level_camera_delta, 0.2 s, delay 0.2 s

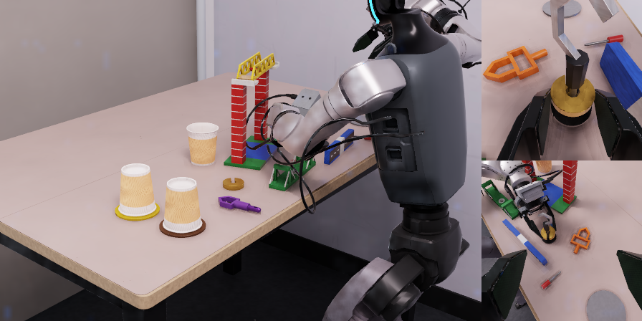R 299 356 1602, -77 59 -24, -28 1 96, 82. L 191 534 1516, 59 43 68, 76 -1 -65, 38. Camera 564, 0 37 93, 100 -1 0

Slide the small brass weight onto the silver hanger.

R500500500500500500500 L500515500500500500488
